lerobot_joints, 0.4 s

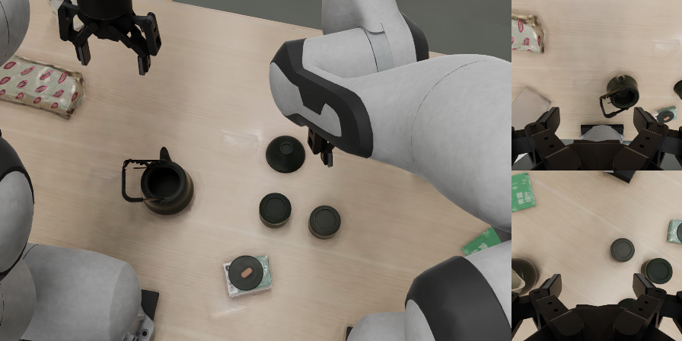R joints 4 -10 20 -148 1 118 128, 315 -124 168, -30 -17 -94, -48 88 -1, 85. L joints 3 -13 0 -139 1 106 -42, 365 267 244, -35 0 -94, -2 -100 0, 85. Camera -57 -27 1050, 33 6 -94, 17 -99 0
{"right_j1.pos": 3.6, "right_j2.pos": -10.2, "right_j3.pos": 20.1, "right_j4.pos": -148.2, "right_j5.pos": 1.0, "right_j6.pos": 118.4, "right_j7.pos": 128.1, "right_grip.pos": 100, "left_j1.pos": 2.5, "left_j2.pos": -12.5, "left_j3.pos": -0.3, "left_j4.pos": -138.8, "left_j5.pos": 0.8, "left_j6.pos": 105.8, "left_j7.pos": -42.2, "left_grip.pos": 100}

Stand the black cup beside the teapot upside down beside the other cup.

{"right_j1.pos": 3.5, "right_j2.pos": -11.1, "right_j3.pos": 20.1, "right_j4.pos": -148.8, "right_j5.pos": 1.8, "right_j6.pos": 118.3, "right_j7.pos": 127.1, "right_grip.pos": 99, "left_j1.pos": 2.5, "left_j2.pos": -12.5, "left_j3.pos": -0.3, "left_j4.pos": -138.8, "left_j5.pos": 0.8, "left_j6.pos": 105.8, "left_j7.pos": -42.2, "left_grip.pos": 99}
